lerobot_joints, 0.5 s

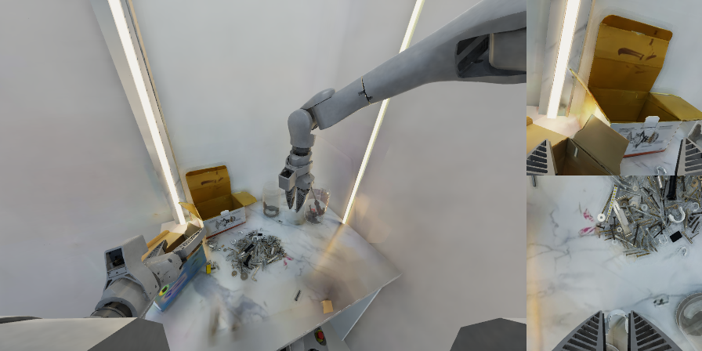R joints 57 -24 -138 -100 31 -3 58, 364 -99 175, 6 -3 -100, 64 77 2, 22. L joints 142 -17 -10 -168 -18 30 -10, 211 268 188, 93 2 -37, 14 -94 30, 119. Base. Camera -119 24 603, 86 0 -51, 0 -100 0
{"right_j1.pos": 57.4, "right_j2.pos": -23.7, "right_j3.pos": -137.6, "right_j4.pos": -100.0, "right_j5.pos": 31.3, "right_j6.pos": -3.4, "right_j7.pos": 58.4, "right_grip.pos": 19, "left_j1.pos": 142.2, "left_j2.pos": -17.4, "left_j3.pos": -10.4, "left_j4.pos": -168.0, "left_j5.pos": -17.8, "left_j6.pos": 30.5, "left_j7.pos": -10.5, "left_grip.pos": 99, "forward.pos": 0.0, "left.pos": 0.0, "turn_left.pos": 0.0}

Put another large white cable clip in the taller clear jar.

{"right_j1.pos": 59.9, "right_j2.pos": -28.6, "right_j3.pos": -139.8, "right_j4.pos": -89.7, "right_j5.pos": 30.2, "right_j6.pos": 2.4, "right_j7.pos": 64.1, "right_grip.pos": 15, "left_j1.pos": 142.2, "left_j2.pos": -17.4, "left_j3.pos": -10.4, "left_j4.pos": -168.0, "left_j5.pos": -17.8, "left_j6.pos": 30.5, "left_j7.pos": -10.5, "left_grip.pos": 99, "forward.pos": 0.0, "left.pos": -0.3, "turn_left.pos": 0.0}
